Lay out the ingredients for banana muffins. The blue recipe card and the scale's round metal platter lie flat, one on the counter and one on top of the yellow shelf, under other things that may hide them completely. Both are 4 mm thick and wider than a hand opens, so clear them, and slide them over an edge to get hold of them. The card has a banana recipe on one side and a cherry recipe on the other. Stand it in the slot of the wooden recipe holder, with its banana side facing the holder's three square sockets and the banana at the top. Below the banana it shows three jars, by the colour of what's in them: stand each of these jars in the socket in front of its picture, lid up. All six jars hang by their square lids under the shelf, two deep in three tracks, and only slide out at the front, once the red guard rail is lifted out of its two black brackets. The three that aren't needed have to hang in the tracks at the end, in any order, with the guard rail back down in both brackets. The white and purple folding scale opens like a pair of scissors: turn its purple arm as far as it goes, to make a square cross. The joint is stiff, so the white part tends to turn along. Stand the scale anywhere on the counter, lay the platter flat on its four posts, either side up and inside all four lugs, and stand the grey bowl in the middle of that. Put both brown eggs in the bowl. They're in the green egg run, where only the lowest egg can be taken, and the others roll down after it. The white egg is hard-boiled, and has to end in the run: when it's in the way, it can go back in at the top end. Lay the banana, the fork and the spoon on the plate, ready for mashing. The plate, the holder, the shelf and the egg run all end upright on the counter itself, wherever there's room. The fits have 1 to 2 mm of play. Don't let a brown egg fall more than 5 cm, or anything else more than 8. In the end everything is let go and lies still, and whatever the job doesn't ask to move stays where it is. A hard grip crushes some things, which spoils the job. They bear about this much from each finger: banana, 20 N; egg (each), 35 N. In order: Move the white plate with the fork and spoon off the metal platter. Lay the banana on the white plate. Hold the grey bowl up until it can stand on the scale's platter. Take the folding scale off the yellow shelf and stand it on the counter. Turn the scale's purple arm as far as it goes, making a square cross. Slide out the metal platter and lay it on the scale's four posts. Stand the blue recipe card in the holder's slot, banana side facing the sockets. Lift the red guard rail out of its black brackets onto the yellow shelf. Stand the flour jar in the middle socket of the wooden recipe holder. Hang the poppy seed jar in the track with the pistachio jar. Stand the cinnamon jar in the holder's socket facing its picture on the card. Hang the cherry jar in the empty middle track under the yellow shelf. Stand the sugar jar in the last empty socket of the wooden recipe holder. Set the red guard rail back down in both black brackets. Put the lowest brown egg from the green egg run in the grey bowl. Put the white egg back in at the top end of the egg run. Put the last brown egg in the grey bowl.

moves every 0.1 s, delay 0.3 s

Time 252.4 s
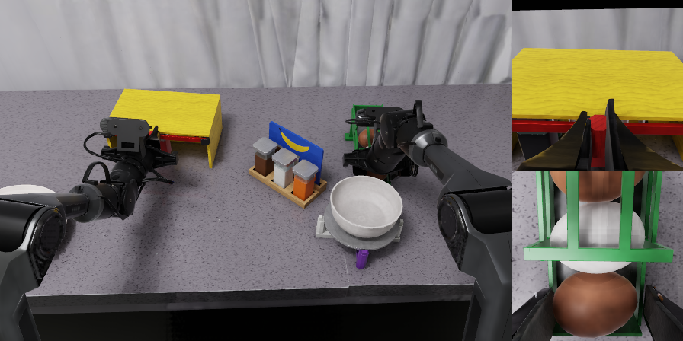C543 R562673432501590544600500497062 L448655443511518598599500489015

R500499500500500500495
R500500500500500500495
hold
hold
hold
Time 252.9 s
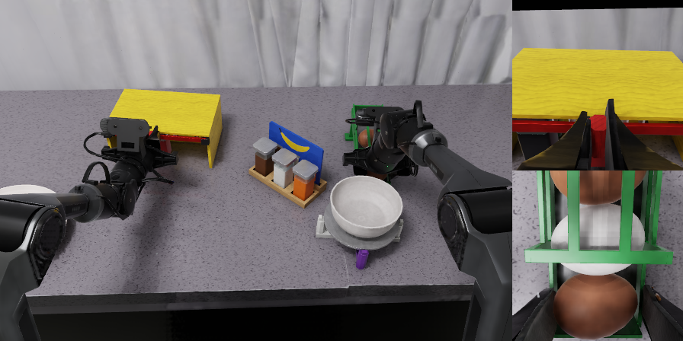C543 R562673432501590544600501497059 L448655443511518598599500489015

hold
R500500500500500500495
R500500500500500500495
hold
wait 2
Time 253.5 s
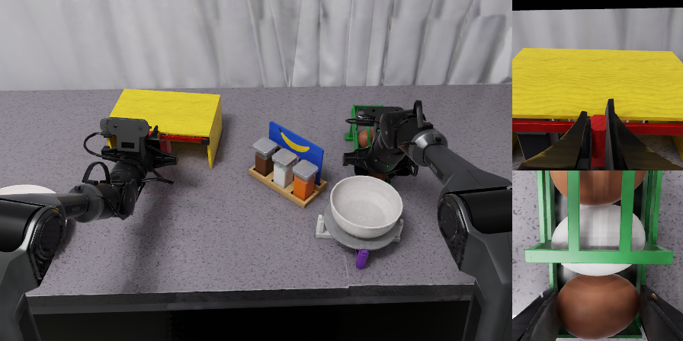C543 R562673432501590544600501497055 L448655443511518598599500489015

R500500500500500500495
R500500500500500500506
hold
hold
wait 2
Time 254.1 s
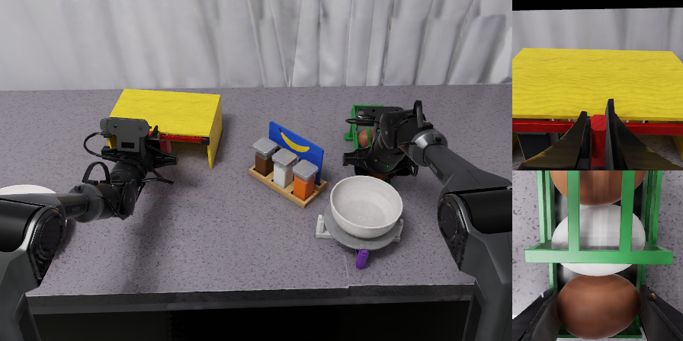C543 R562673432501590544600501497055 L448655443511519598599500489015

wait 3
R499489497 L500500500500500500517
R498478494 L500500500500500500517
R496466489502499500500 L499497489500500500513
R494455486504498501500 L497485479503499500500
R493455487505497501500 L496478476505499499500
R490457486506496501500 L490474472502499500500
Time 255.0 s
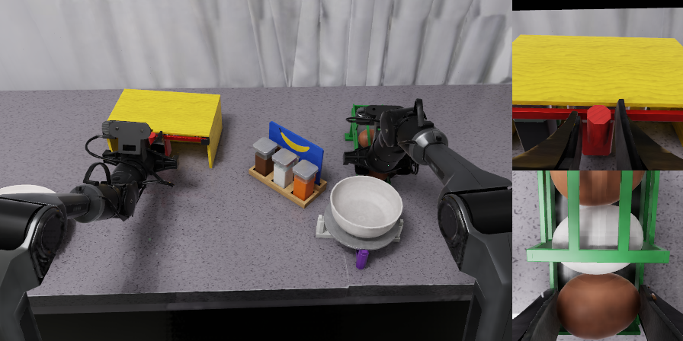C543 R562671431501590543600500497055 L448659442511524597599500488030

R488459483507494502500 L485474468498498501500
R487461482507494502500 L480476465495498501500
R483469475505492501500 L477478464494497501500
R481478470503490500500 L475481464492497501500
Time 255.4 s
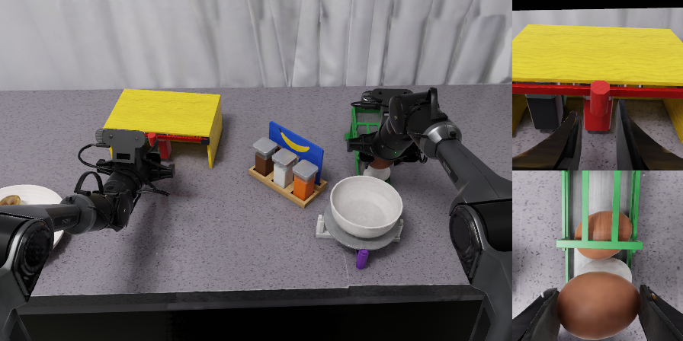C543 R561656427499587549600502499055 L446657432511528595599499489030

R480485467501489500500 L477483464492497501500
R479493465500488499500 L477484464492497501500
R477499464498487499500 L477485464492497501500
R477504464497487499500 L478487465492497500500
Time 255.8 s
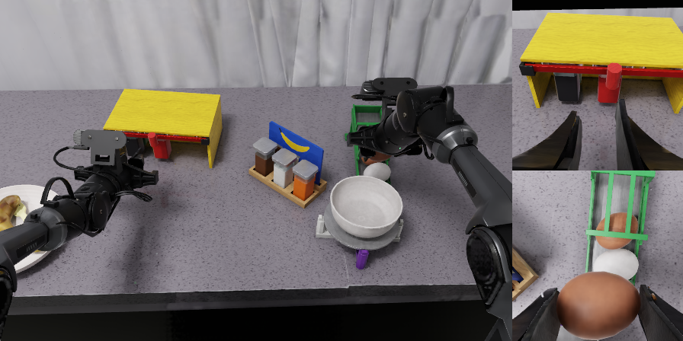C543 R557647420494584554600502507055 L441652420509537592600499491030

R480507468497489499500 L478486466493496500500
R482509472497490499500 L478485467494496500500
R484511476496491499500 L478484468494496500500
R489509485497493499500 L478485468493495500500
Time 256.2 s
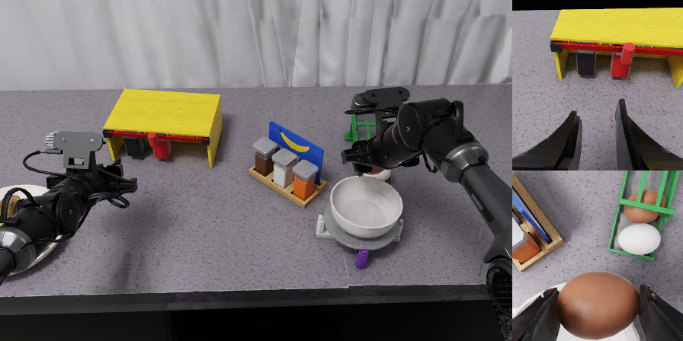C543 R551646407488585552598501521055 L433647406507548588600498494030

R492507492497496499500 L478485468493495500500
R495505497 L478485468493494500500
R496505499 L478487470493494501500
R496505499 L481489474494494500500
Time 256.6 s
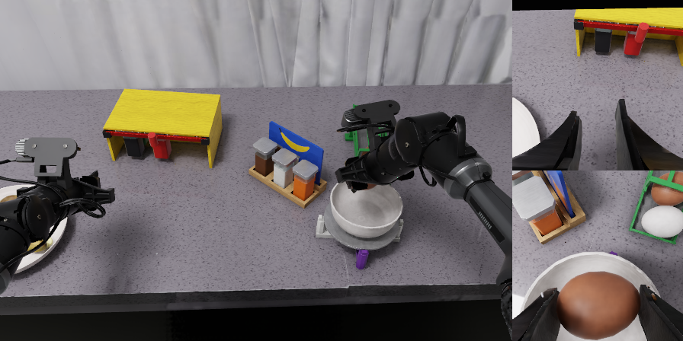C543 R548647402486586550596500528055 L428643394503555584600498498030

R496504500 L483491479495494500500
R496504500 L486493484495495499500
R498504500 L489494490496496499500
R499503501 L491495494497496499500
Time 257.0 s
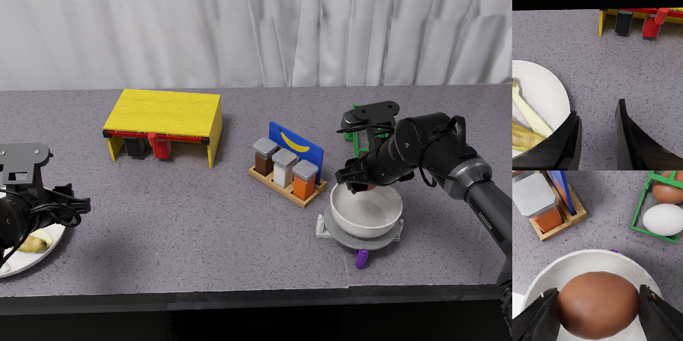C543 R548647401486586549596500529055 L421639381497561579600499505030

R499503501 L492496496498497499500
R499502501 L492496498498496499500
L492497499498497499500
L492497499498497499500
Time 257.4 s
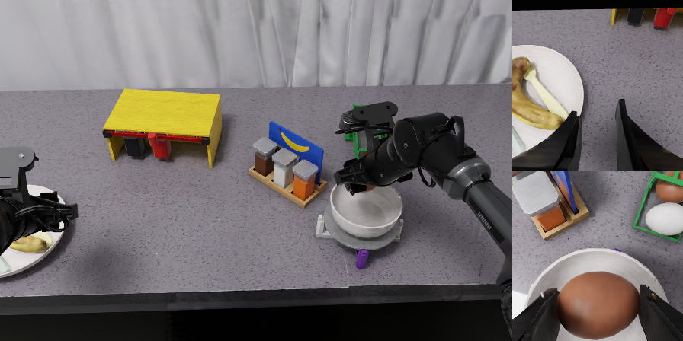C543 R548648401485586548596500529055 L418637376493564576600500509030

L492497499498497499500
L493497500498497499500
L495498503
L496499505
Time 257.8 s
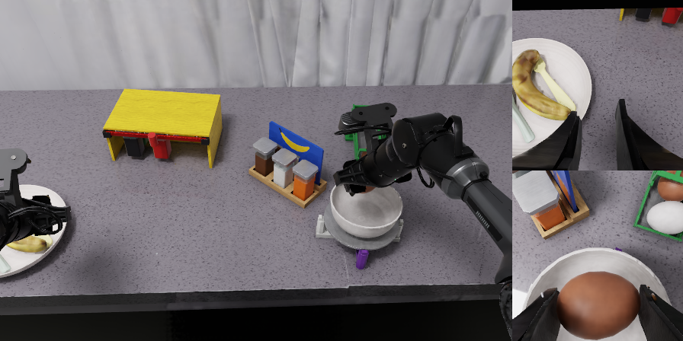C543 R547648401486587548596500529055 L416637374491566575599501512030

L496499506
L496499506
L496499506
L496499507
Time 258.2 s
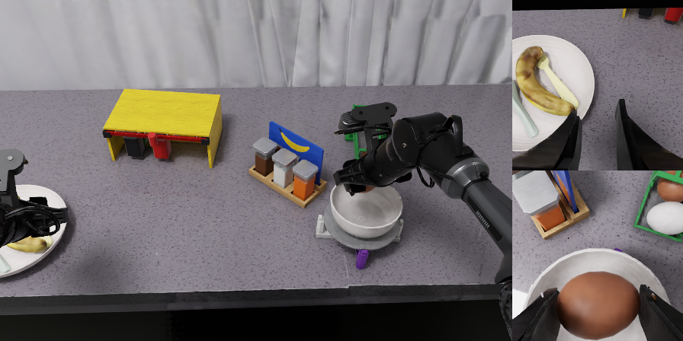C543 R547648401485587548596500529055 L416636373490566574599501512030

L496500506
L497501505
L498501503
L500500503
L501499502
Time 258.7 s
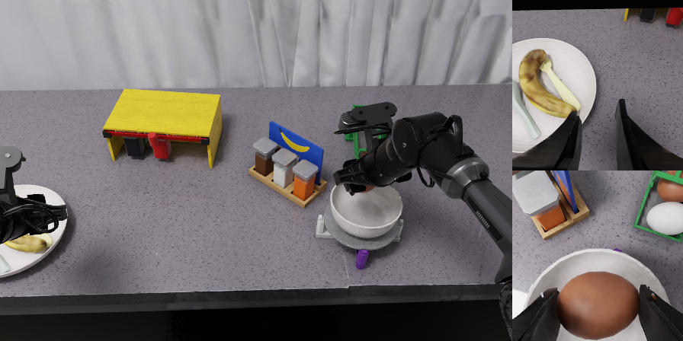C543 R547648401485587548596500529055 L415635373489566574599501514030

hold
hold
hold
hold
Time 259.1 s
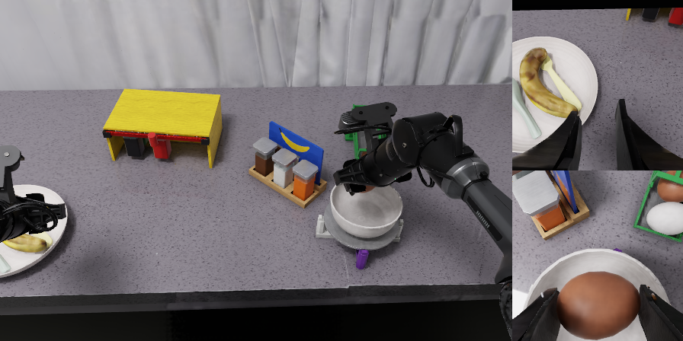C543 R547648401485587548596500529055 L415636374489566574599500514030

R500509500
R500518500
R499523501
R499524501
R499521502
R500520502
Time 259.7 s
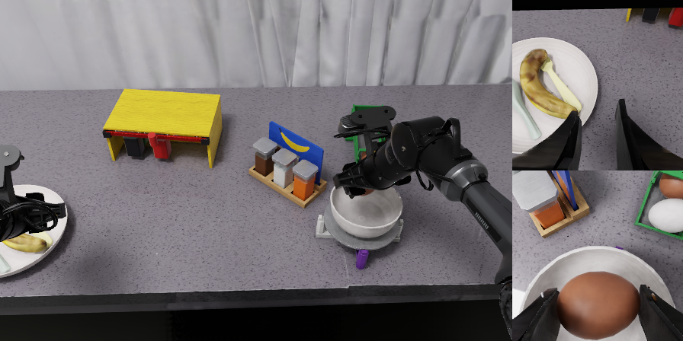C543 R547651401486587547596500529055 L415635374489566574599500514030

R500516502
R500513501
R500510501
R500510501
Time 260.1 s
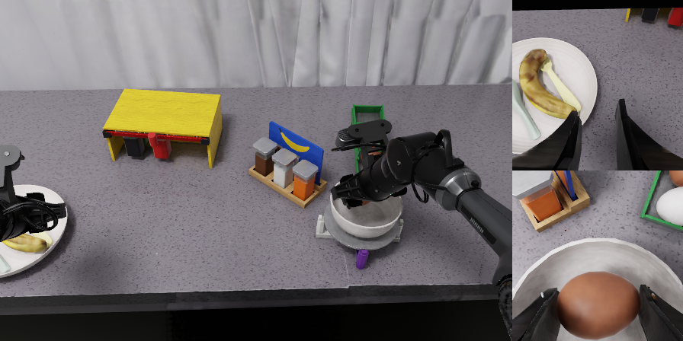C543 R547658401486587547596500529055 L415635374489566574599500514030

R500508501
R500506500
R500504500
R500503500
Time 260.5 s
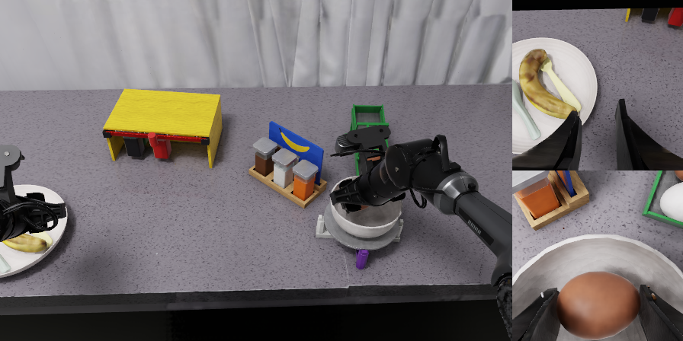C543 R547660401486587547596500529055 L415635374489566574599500514030

R500503500501500501514
R500503500501500501510
R500502500501500500505
hold
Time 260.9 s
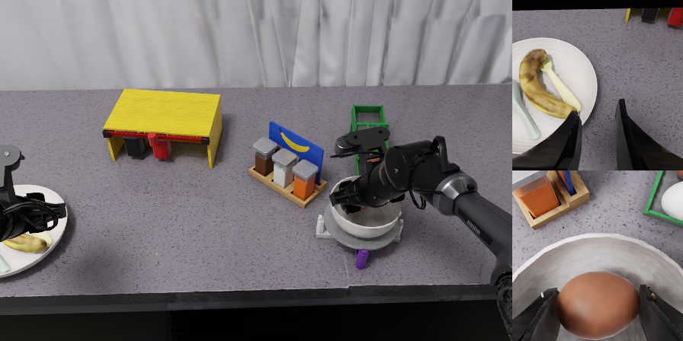C543 R547660401485587548596500529057 L415635374489566574599500514030

hold
hold
hold
hold
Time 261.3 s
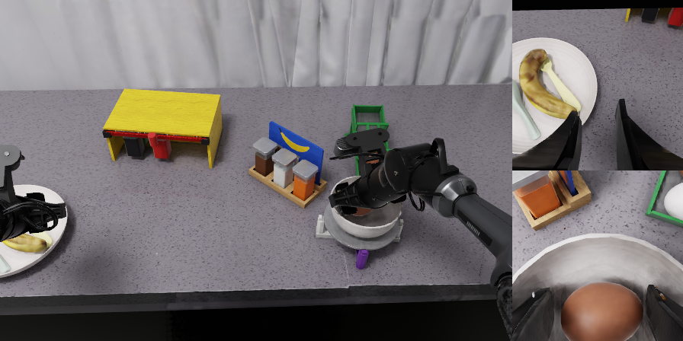C543 R547661401485586548596501529065 L415635374489566574599500514030

R502490500
R502482500
R502472499
R501466498
R501475498
R502486498
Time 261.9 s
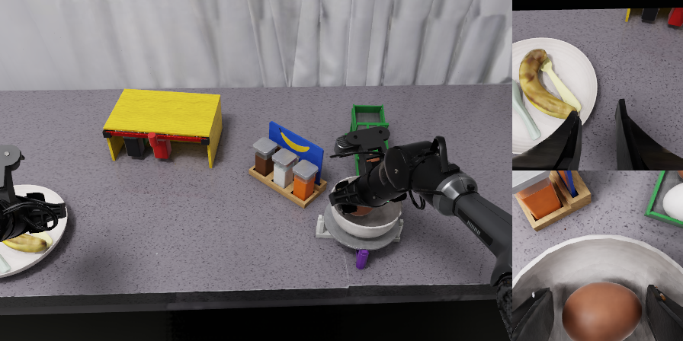C543 R547658401485586548596501529065 L415635374489566574599500514030

R502494498
R502496499
R502495499
R502495499
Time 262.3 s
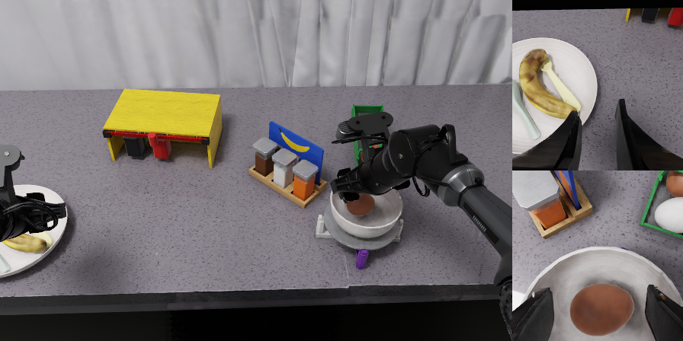C543 R547653401484586548596501529065 L415635374489566574599500514030

R502496500
R501497500
hold
hold
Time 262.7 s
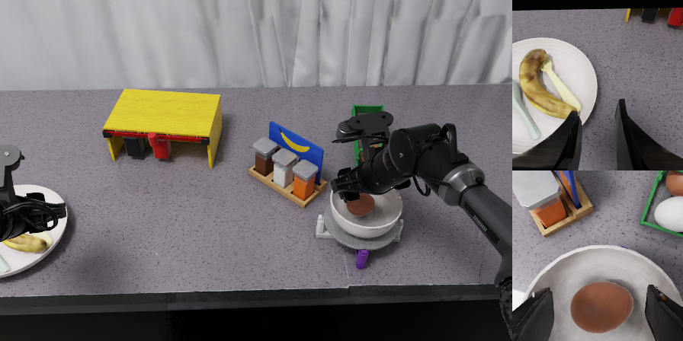C543 R547652401484586548596501530065 L415635374489566574599500514030

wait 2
R506486509503503501500
R511471517505507502500
R516470527507510502506
R519479533506512502506
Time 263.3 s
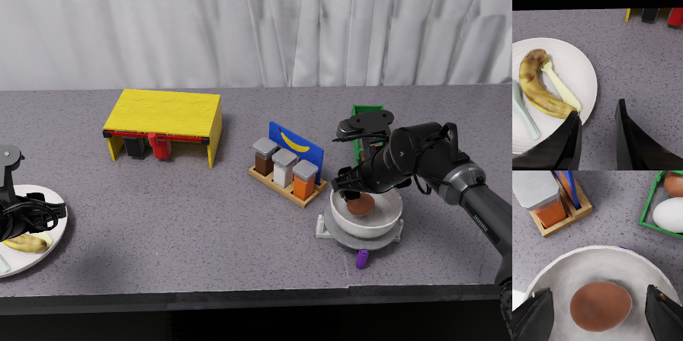C543 R547651401485586548596500529065 L415635374489566574599500514030

R520489538505512502500
R515496530503509501500
R514506530501510501500
R515514533499511501500
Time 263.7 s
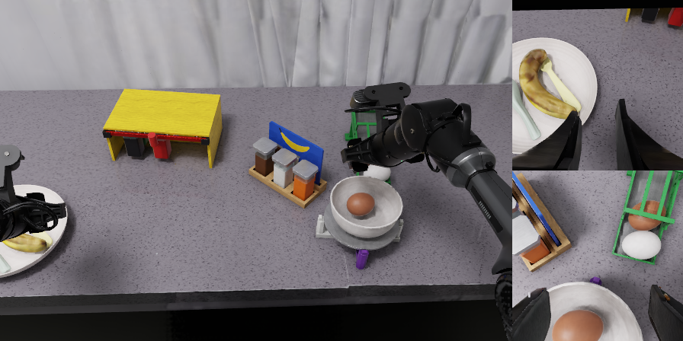C543 R553641411489581557598500518070 L415635374489566574599500514030

R516517533498511502500
R513524526496509501507
R509527519494507501507
R505527514494505500500
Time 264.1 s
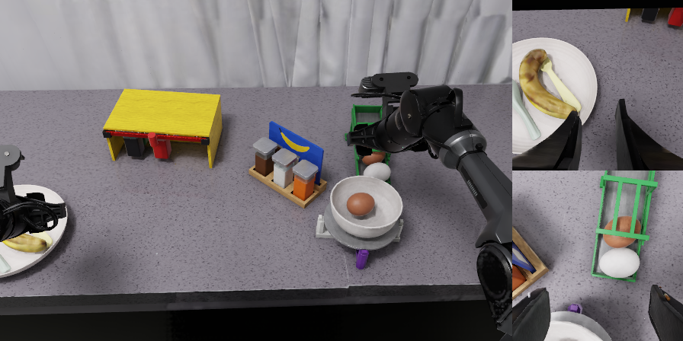C543 R557643419494582557600500509070 L415635374489566574599500514030

R504524510495504500500
R503518506496503500500
R503514505497503500500
R503511505498502500500
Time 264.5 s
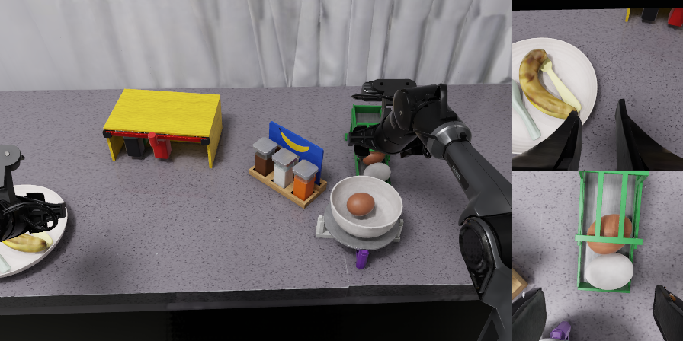C543 R560653425498587550600501502076 L415635374489566574599500514030

R503509504498502500500
R502508503
R502508502498502500500
R502508502
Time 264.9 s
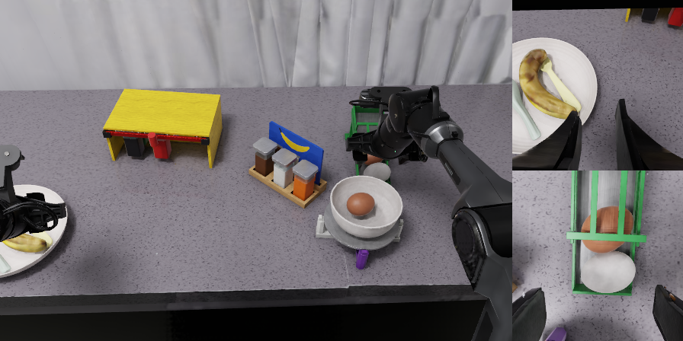C543 R561658426499589546600501500076 L415635374489566574599500514030

R502508502498502500500
R502505502
R501502501
hold
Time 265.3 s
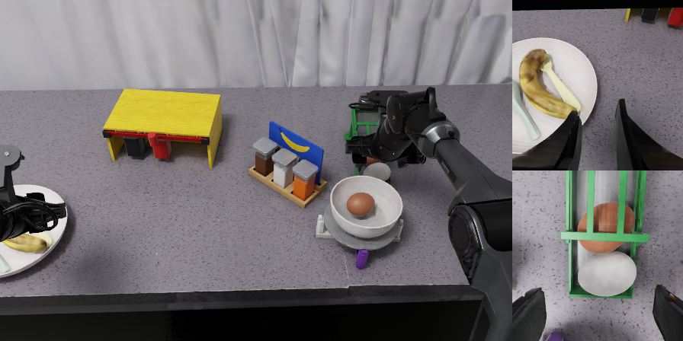C543 R561661427500590545600501499076 L415635374489566574599500514030

hold
hold
hold
R502507501
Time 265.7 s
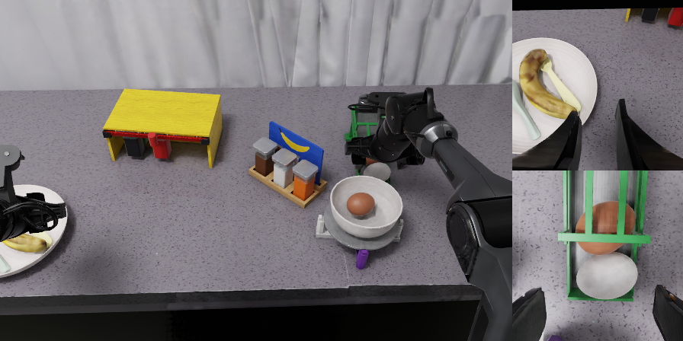C543 R561662427500590544600501499076 L415635374489566574599500514030

R502516503
R502515503
R502517505
R502516506
R502515506
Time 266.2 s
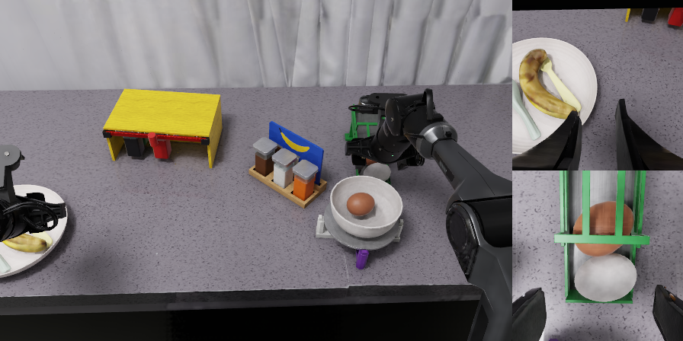C543 R562664428500590544600501498076 L415635374489566574599500514030

R502515505
R502513504
R501511504
R501508503
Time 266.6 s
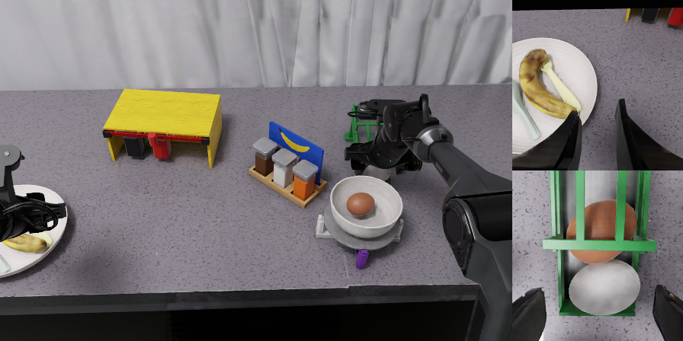C543 R562668430500590544600501497076 L415635374489566574599500514030

R500508503
R501508503
R500508503
R500506501
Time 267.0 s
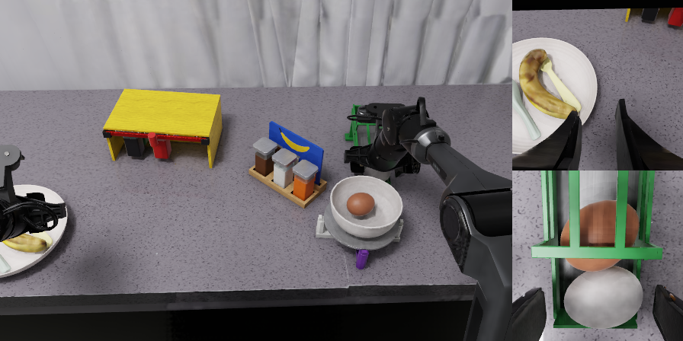C543 R562671431501590544600501497076 L415635374489566574599500514030

R500504500
R500502499500500500495
R500502499500500500495
R500502499500500500493
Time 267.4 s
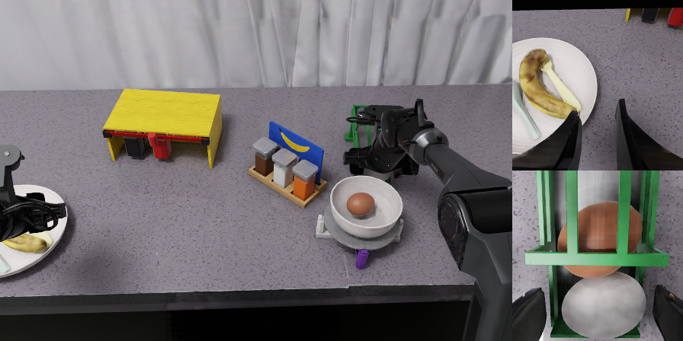C543 R562672432501590544600501497076 L415635374489566574599500514030

R500502499500500500493
R500500500500500500493
R500500500500500500493
R500499500501500500495
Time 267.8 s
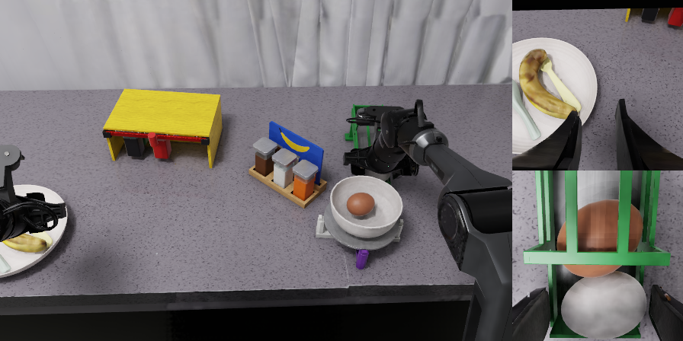C543 R562673432501590543600501497068 L415635374489566574599500514030

hold
hold
hold
hold
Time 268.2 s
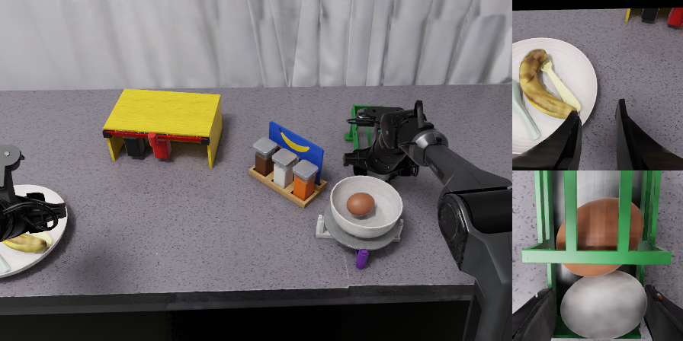C543 R562673432501590544600501497062 L415635374489566574599500514030

R500498500500500500495
R500498500500500500495
hold
hold
hold
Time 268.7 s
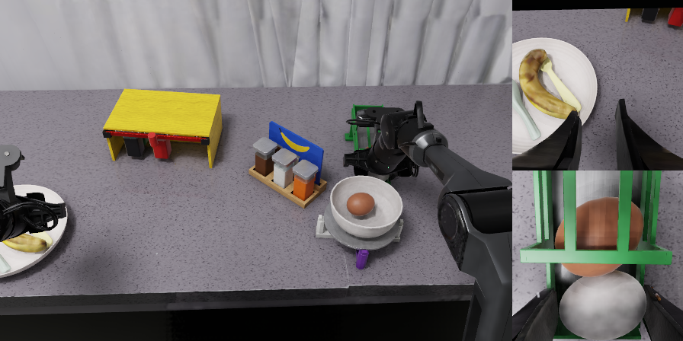C543 R563674432501590544600501497057 L415635374489566574599500514030

hold
R500499500500500500495
R500499500500500500495
hold
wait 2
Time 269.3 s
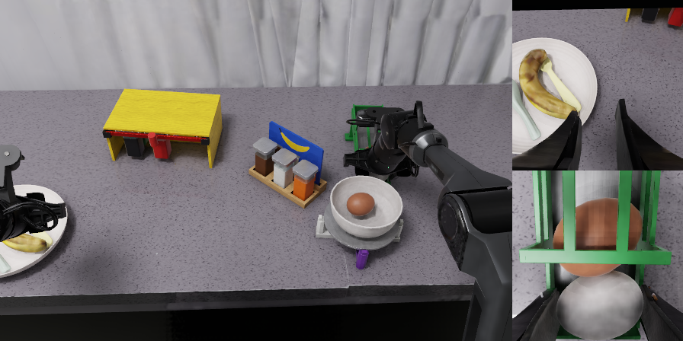C543 R563674432501590544600500497056 L415635374489566574599500514030

R500499500500500500506
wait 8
R499489497
R498477493
R499460499504500500500
R499447507509500501500
R500440520514500500500
R502437529518499499500
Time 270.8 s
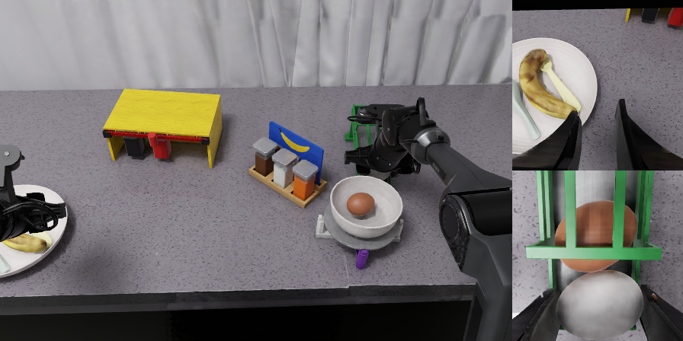C543 R563669431501590543600500497056 L415635374489566574599500514030

R502450536516499498500
R503464539513499498500
R503479539510500498500
R503497539506500499500
